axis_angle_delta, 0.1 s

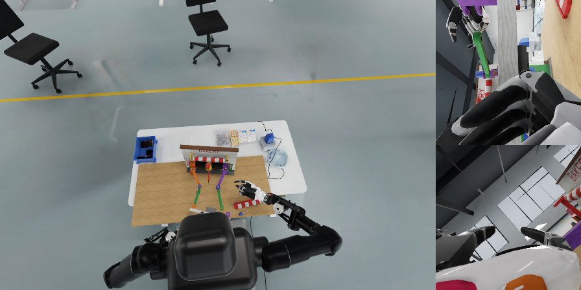R 337 -128 292, 19 90 40, 74 13 -66, 31, tips -25 118 189, -26 169 196, -32 130 140, -50 131 137, -69 135 136. L 223 56 134, 71 -69 12, 16 0 -99, 23, tips 25 125 189, 26 170 194, 33 132 138, 50 134 137, 68 137 134. Camera 8 -25 1314, 49 -1 -87, -2 -100 0

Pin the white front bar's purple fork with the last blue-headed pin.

right rotation: -0.21 0.76 -0.61 0.1; gripper: 3.7; index: 0.0 -0.1 0.0
left position: 0.0 0.7 -0.1; rotation: 0.77 0.32 0.56 0.2; gripper: 0.0; thumb: 0.0 0.0 0.0; index: 0.0 0.0 0.0
